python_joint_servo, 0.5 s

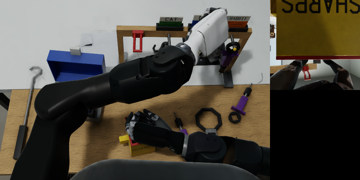R joints -52 -35 71 -22 -109 -3 3, 403 35 136, 90 29 -33, -30 95 0, 28, tips 7 105 158, 6 154 174, 0 109 113, -18 110 112, -34 114 112. L joints -84 12 -59 12 81 -5 -37, 576 -112 308, 78 6 -62, 27 -93 24, 36, tips 15 89 167, 17 148 174, 13 100 115, 31 105 113, 47 106 109. Camera 103 25 872, 45 3 -89, 7 -100 0
right.servo_j([-0.905, -0.617, 1.245, -0.383, -1.894, -0.049, 0.052])
right.gripper.move(0.028)
right.move_thumb(0.007, 0.105, 0.158)
right.move_index(0.006, 0.154, 0.174)
right.move_middle(0.000, 0.109, 0.113)
right.move_ring(-0.018, 0.110, 0.112)
right.move_little(-0.034, 0.114, 0.112)
left.servo_j([-1.473, 0.207, -1.032, 0.208, 1.405, -0.081, -0.652])
left.gripper.move(0.036)
left.move_thumb(0.015, 0.089, 0.167)
left.move_index(0.017, 0.148, 0.174)
left.move_middle(0.013, 0.100, 0.115)
left.move_ring(0.031, 0.105, 0.113)
left.move_little(0.047, 0.106, 0.109)

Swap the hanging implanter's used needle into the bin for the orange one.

right.servo_j([-0.809, -0.707, 1.257, -0.633, -1.954, -0.025, 0.183])
right.gripper.move(0.057)
right.move_thumb(0.007, 0.098, 0.160)
right.move_index(0.005, 0.165, 0.175)
left.servo_j([-1.434, 0.154, -1.125, 0.195, 1.520, -0.042, -0.641])
left.gripper.move(0.042)
left.move_thumb(0.015, 0.090, 0.167)
left.move_index(0.017, 0.147, 0.174)
